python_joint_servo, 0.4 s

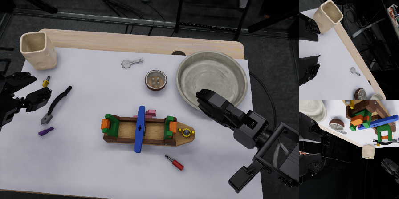R joints -101 -82 133 -139 31 14 -10, 415 -92 203, 62 75 -24, 5 27 96, 26. L joints -77 104 -88 -133 67 25 1, 441 348 170, 74 -27 -62, -52 -81 -27, 34. Camera 155 21 759, 41 3 -91, 7 -100 0
right.servo_j([-1.771, -1.424, 2.327, -2.421, 0.545, 0.241, -0.176])
right.gripper.move(0.026)
left.servo_j([-1.337, 1.823, -1.539, -2.327, 1.168, 0.430, 0.022])
left.gripper.move(0.034)

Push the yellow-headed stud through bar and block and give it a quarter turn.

right.gripper.move(0.025)
left.servo_j([-1.317, 1.805, -1.594, -2.268, 1.265, 0.355, 0.100])
left.gripper.move(0.035)
